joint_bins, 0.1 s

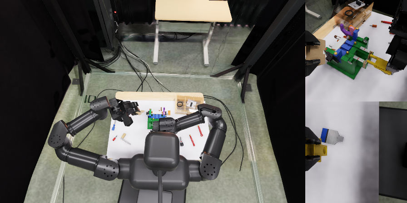R joints -88 -25 109 -131 8 17 74, 244 8 115, 0 0 -100, 0 100 0, 18. L joints -103 76 -106 -125 5 -15 -52, 390 148 255, 20 -56 -81, -40 70 -59, 23. Camera -88 36 1337, 46 1 -89, 3 -100 1

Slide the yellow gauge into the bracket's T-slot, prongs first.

128 128 128 130 128 126 128 0 128 128 128 128 128 128 128 0
